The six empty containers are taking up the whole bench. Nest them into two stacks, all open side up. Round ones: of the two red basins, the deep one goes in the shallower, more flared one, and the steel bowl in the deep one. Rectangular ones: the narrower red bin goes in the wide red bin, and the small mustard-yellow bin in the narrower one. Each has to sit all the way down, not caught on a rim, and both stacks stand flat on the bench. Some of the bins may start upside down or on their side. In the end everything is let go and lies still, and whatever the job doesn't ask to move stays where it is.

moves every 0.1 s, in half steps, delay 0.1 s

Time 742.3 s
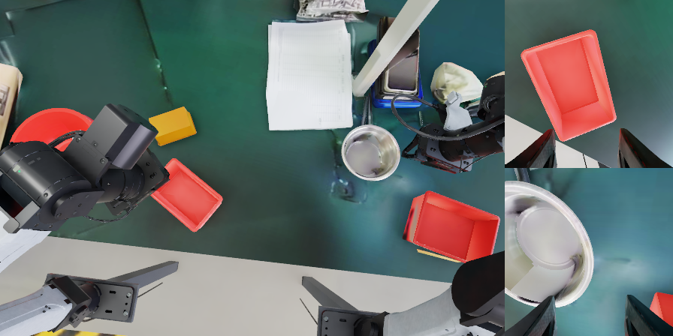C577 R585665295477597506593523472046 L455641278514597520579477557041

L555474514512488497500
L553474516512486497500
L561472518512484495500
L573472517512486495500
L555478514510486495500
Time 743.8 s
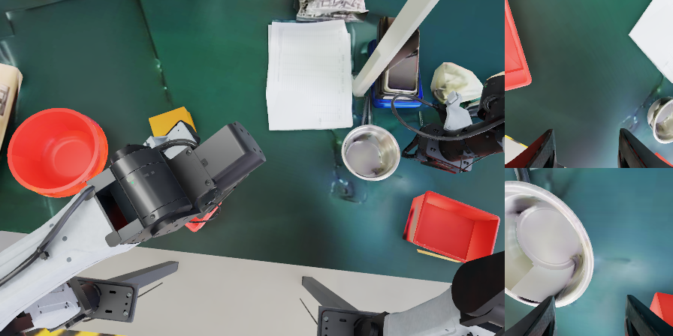C577 R585665295477597506593523472046 L486636280518594530569466564041

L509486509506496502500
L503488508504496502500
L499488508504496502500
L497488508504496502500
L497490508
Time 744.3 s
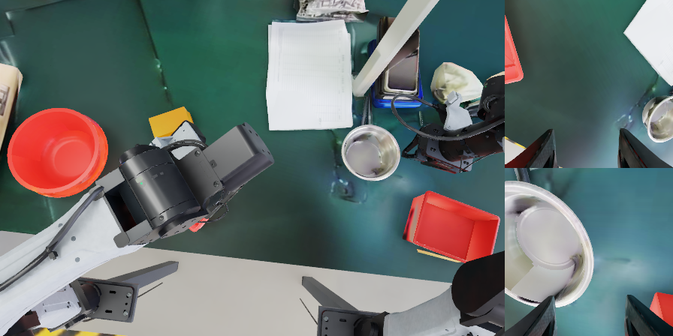C577 R585665295477597506593523472046 L488635280519593531567465565041

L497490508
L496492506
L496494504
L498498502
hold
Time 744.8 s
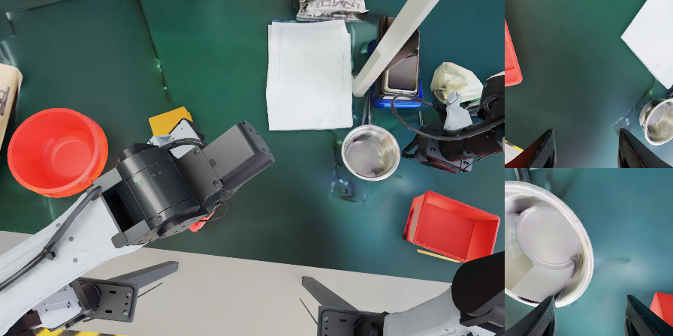C577 R585665295477597506593523472046 L488634281518593533567464565041

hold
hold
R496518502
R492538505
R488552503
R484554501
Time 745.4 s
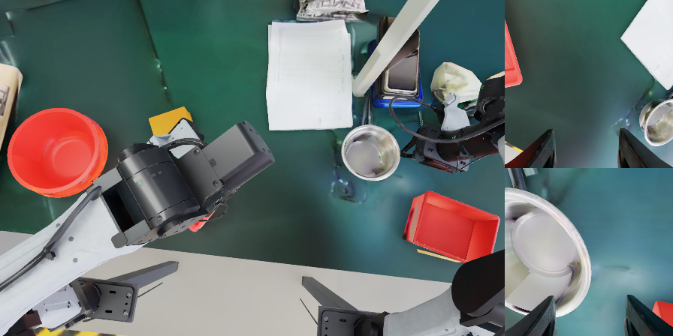C577 R586668296478597508593523472046 L488634281517593533567464565041

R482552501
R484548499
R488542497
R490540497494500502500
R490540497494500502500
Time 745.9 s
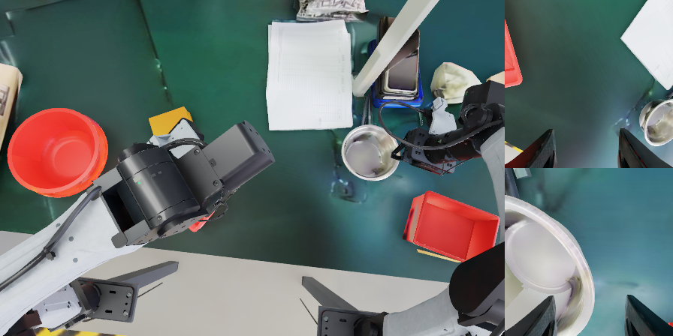C577 R584675297479597509593523472046 L488634281517593533567464565041

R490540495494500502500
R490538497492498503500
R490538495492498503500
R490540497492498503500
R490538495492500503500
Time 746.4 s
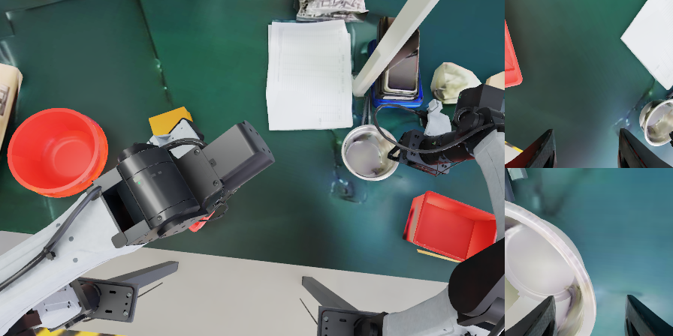C577 R583677298479597511593523473046 L488634281517593533567464565041

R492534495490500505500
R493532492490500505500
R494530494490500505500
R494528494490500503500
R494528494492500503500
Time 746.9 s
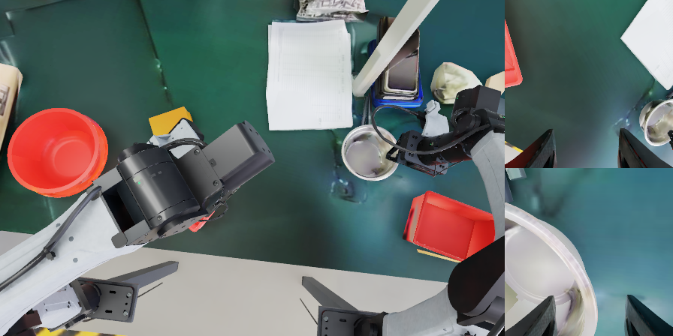C577 R583679298479597510593523472046 L488634281517593533567464565041

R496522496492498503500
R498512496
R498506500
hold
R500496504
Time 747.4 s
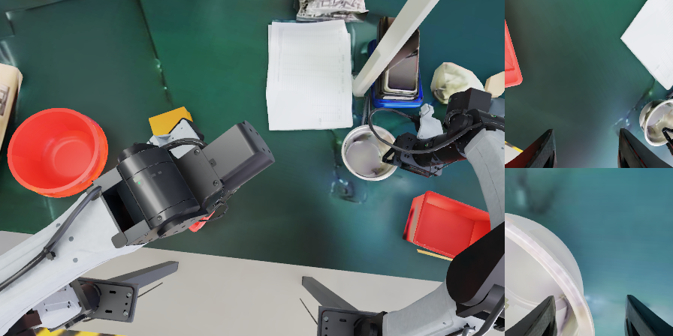C577 R582682297478597507593523472046 L488634281517593533567464565041

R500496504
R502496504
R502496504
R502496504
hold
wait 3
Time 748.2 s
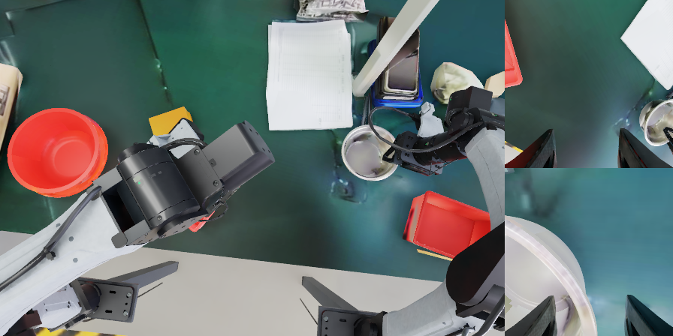C577 R582682298478597507593523472046 L488634281517593533567464565041

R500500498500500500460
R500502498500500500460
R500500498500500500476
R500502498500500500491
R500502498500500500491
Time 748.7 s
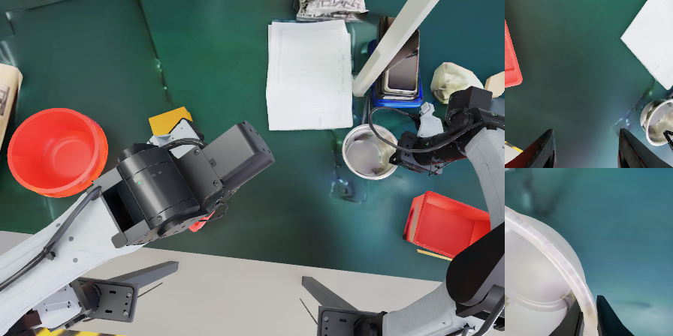C577 R582682298478597507593523472009 L488634281517593533567464565041

R500502496500500500491
R500466496
R500432496
R474400504
R449378520516500493491
R425390517520502493491
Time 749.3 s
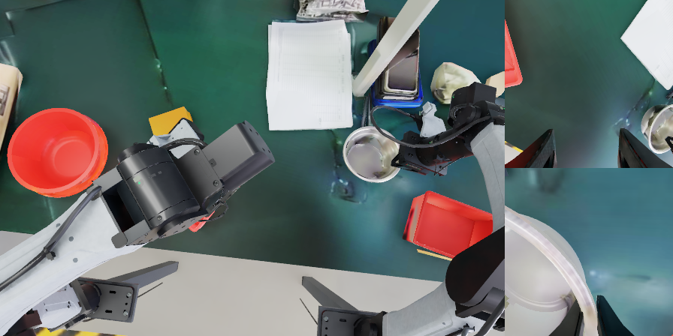C577 R580676295477597500593522472009 L488634281517593533567464565041

R417408516522504493491
R418430508518506495491
R440454498510508497491
R439464494510508499491
R433462493510508499491
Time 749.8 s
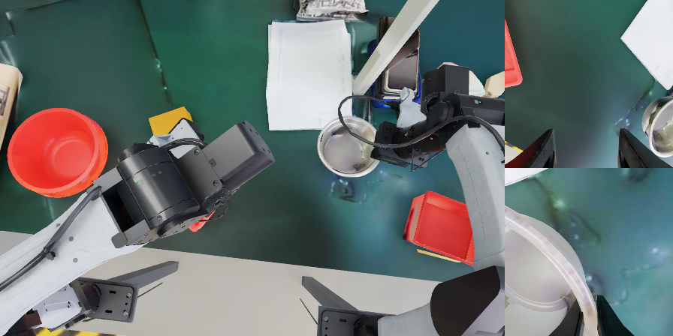C577 R563664296481598506595520477009 L488634281517593533567464565041

R423456493512508499492
R436456496512506499491
R438456496514508501491
R433458495514508501492
R423454493514508503492
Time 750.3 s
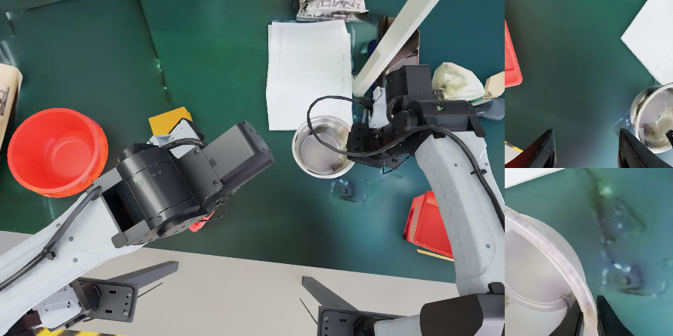C577 R549660295482598509596519479009 L488634281517593533567464565041

R435458494512506503492
R438458496512508505492
R434456499514508505492
R426450499516508505492
R436448500517508507492
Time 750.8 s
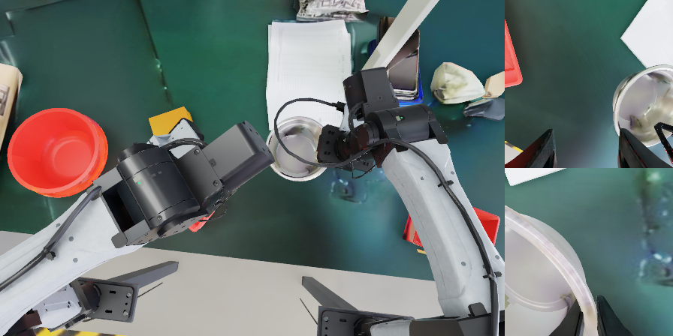C577 R534658294482598511596519480009 L488634281517593533567464565041

R444446506517510507492
R453444511519510509492
R457444513519510509492
R461448511517508509492
R467448510517508507492
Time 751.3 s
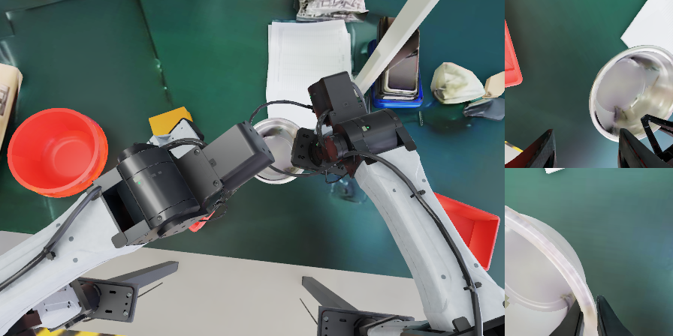C577 R523655292481597513596521480009 L488634281517593533567464565041

R473450512517506507492
R477452512515506507492
R479454511515506507492
R479456511515506507492
R477458510513504507492
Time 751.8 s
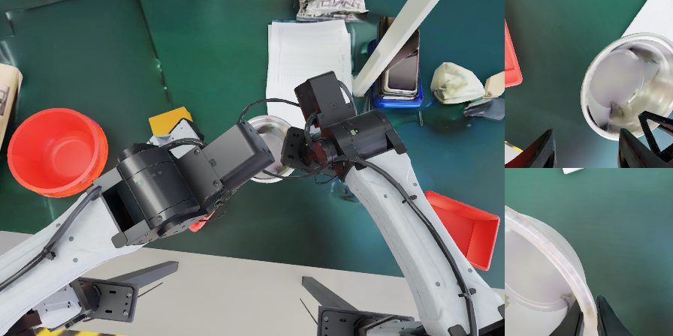C577 R519653292481597516595522479009 L488634281517593533567464565041

R481460511513504507492
R487462511513504507492
R493468509510504505492
R493468511510504505492
R493468511510504505492
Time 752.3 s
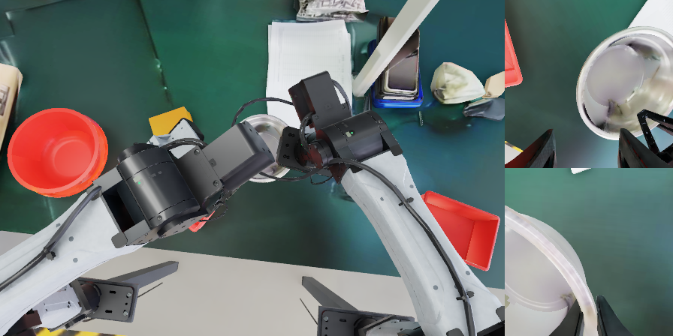C577 R517652292480597517595523479009 L488634281517593533567464565041

R493468511510504505492
R495472508510504505492
R496476504508502503492
R500480500506502502492
R500488500
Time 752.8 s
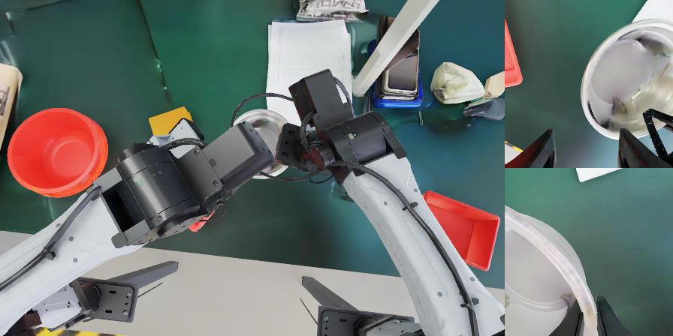C577 R516649293478595521594526479009 L488634281517593533567464565041

hold
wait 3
L503518508
L507536516500502500500
L507554520498504500500
L503564518494504504500
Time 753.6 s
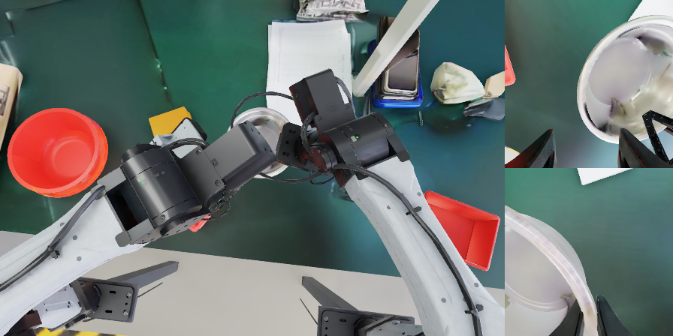C577 R516648294479595522594526478009 L489635282519592534566462565041

L499560520494504506500
L497554520496502504500
L495542516
L493536513
L493534513
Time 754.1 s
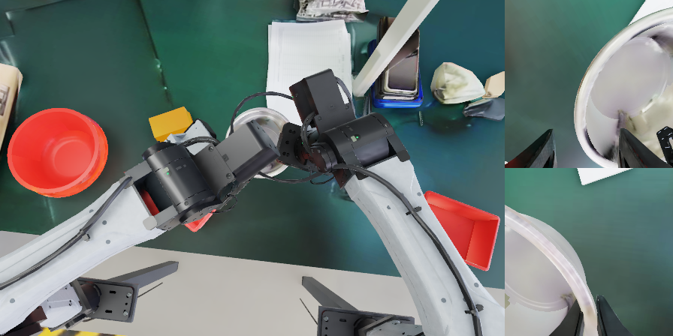C577 R516648294479595522594526478009 L491643284520593532567463564041

L493536513
L493536513
L493534513
L491534513
L491528511
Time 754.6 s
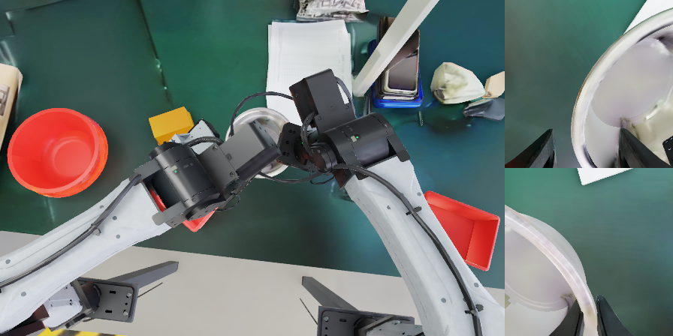C577 R516648294479595522594526478009 L492647286520593532568463564041

L489522509
L489518509
L489518509
L489518509
L489518509
L490514507
